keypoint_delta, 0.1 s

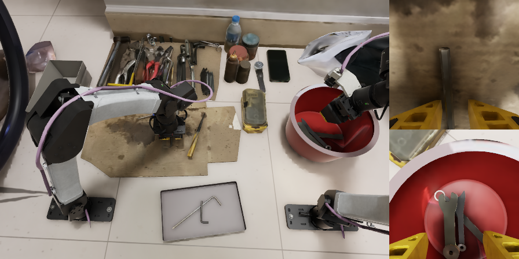R 377 549 346, -27 91 33, 78 1 62, 49. L -93 706 336, 1 100 1, 100 -1 3, 22. Camera 722, -2 89 46, 100 2 0

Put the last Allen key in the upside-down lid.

R501497502498502497505501503 L497505497473501496518499497
